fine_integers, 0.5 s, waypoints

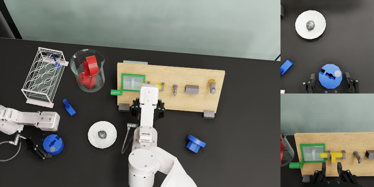R 611 1 119, 91 4 -42, 4 -100 0, 26. L 479 271 32, 0 -50 -87, -100 0 0, 71. Camera 192 -28 1007, 44 6 -90, 13 -99 0
61090,100,11937,-26288,-481,-16764,2596,47860,27102,3233,19311,-19260,5203,7068

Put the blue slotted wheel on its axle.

61083,120,11931,-26283,-480,-16756,2604,47776,26881,2567,19157,-19343,5149,4224
